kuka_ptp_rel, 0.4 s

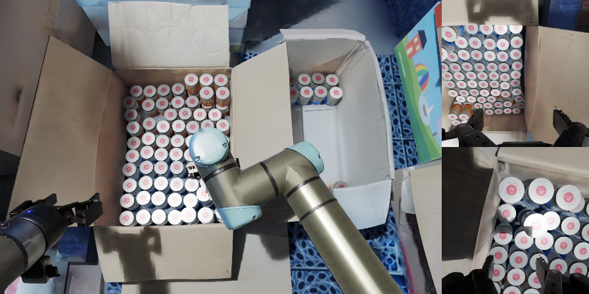R joints 118 -76 88 -105 -91 17, 468 84 234, 3 1 -100, -20 98 0, 56. L joints 73 -127 111 -102 -82 -15, 372 367 441, 48 -1 -88, -1 100 -1, 88. Camera 309 57 1073, 27 1 -96, 2 -100 -1

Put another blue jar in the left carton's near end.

R: PTP_REL {A1 -10.02, A2 -0.02, A3 -17.04, A4 17.01, A5 0.50, A6 -17.13}
R: GRIP(56.1)
